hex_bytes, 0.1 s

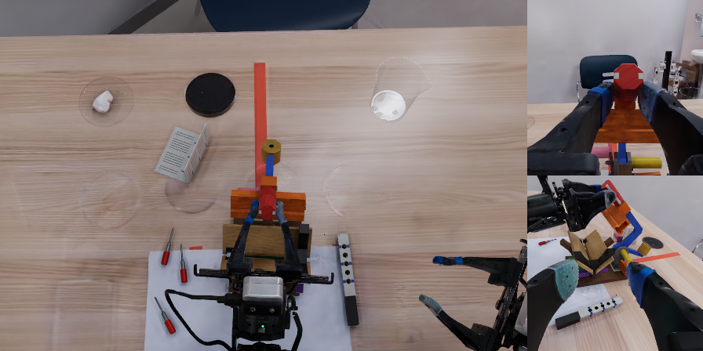R 194 628 96, -91 5 42, 41 -16 90, 40. L 4 623 183, 5 -31 95, 100 2 -5, 20. Camera 814, 0 94 33, 100 0 0

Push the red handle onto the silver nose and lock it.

8008008008008008009517E87FE812800800800EAC
